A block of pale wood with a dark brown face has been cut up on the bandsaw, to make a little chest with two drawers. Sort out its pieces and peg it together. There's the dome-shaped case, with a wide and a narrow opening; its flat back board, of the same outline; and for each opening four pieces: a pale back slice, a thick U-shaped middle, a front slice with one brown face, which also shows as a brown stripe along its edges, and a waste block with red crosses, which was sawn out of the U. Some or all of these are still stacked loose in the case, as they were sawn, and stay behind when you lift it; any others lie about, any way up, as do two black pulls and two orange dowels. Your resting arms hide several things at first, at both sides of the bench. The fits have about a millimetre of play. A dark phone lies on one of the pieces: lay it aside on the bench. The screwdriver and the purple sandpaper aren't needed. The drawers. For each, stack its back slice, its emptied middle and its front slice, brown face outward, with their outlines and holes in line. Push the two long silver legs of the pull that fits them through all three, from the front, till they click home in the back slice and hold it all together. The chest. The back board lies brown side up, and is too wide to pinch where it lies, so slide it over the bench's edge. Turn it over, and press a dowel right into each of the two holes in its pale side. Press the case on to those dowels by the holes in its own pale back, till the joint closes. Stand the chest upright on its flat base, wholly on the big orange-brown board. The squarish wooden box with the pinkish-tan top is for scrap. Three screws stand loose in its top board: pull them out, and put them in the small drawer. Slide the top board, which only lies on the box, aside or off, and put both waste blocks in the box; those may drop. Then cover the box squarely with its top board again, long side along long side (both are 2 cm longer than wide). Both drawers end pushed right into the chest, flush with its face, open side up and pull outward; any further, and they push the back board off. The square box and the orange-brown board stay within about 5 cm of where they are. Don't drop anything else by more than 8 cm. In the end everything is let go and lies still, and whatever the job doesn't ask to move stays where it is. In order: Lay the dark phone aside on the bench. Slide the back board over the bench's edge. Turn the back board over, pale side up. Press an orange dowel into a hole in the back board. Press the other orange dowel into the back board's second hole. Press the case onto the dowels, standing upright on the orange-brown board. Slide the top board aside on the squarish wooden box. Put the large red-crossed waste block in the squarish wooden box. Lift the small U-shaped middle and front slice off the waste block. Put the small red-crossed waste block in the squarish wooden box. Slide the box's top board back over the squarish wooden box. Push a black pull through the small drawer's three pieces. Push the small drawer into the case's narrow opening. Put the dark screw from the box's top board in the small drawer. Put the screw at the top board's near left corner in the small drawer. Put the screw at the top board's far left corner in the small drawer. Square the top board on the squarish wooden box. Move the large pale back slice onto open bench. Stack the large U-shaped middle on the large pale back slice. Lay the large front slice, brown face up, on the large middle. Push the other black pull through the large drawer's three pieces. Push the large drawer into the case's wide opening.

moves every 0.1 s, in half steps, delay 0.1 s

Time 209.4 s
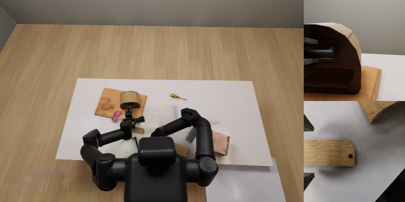C566 R502840298500600501422501437068e562728315 L444814378493531595502595469025e400747283

R498514498 L500504496
R496514498 L500504496
R496514498e507524485 L498504496
R498516496e509526481 L498504496
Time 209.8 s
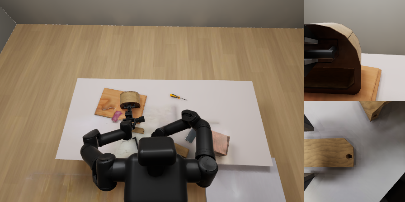C566 R502843298500600501422501438068e563732313 L444814378493531595502595469025e400747283

R498516496 L500504496
R498508498 L500504496
R496502498498498502466 L498504496
R496500498498498502466e504506496 L498504496
